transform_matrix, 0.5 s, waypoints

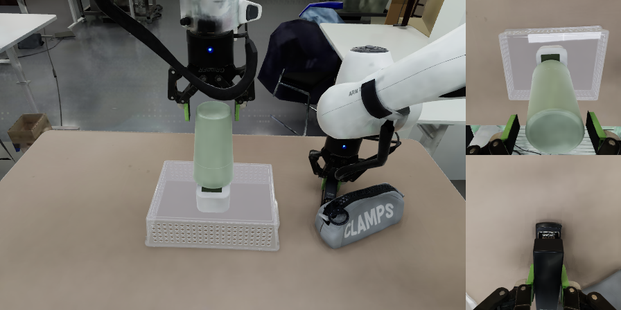R 511 -247 27, 0 0 -100, -28 -96 0, 27. L 434 43 259, -1 0 -100, 3 -100 0, 83. Camera -66 7 570, 79 -1 -62, 1 -100 2
right matrix: 0.959 -0.285 -0.004 0.511 -0.285 -0.959 0.001 -0.247 -0.004 0.000 -1.000 0.027; gripper: 0.027
left matrix: 1.000 0.027 -0.007 0.434 0.027 -1.000 0.000 0.043 -0.007 0.000 -1.000 0.259; gripper: 0.083

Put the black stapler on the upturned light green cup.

right matrix: 0.959 -0.284 -0.003 0.500 -0.284 -0.959 0.002 -0.206 -0.004 -0.001 -1.000 0.130; gripper: 0.000
left matrix: 1.000 0.027 -0.007 0.431 0.027 -1.000 0.003 0.074 -0.007 -0.003 -1.000 0.314
